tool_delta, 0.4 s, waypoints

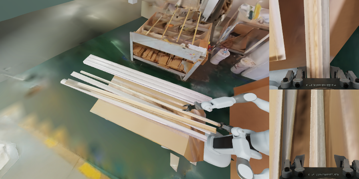R 691 1195 394, -44 87 20, 40 0 91, 60. L 1156 1276 192, 20 89 40, 38 -45 81, 47. Camera 1304, 1 86 50, 100 -1 0

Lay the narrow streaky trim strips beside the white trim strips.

R501497494501500499501 L502494513500500500456
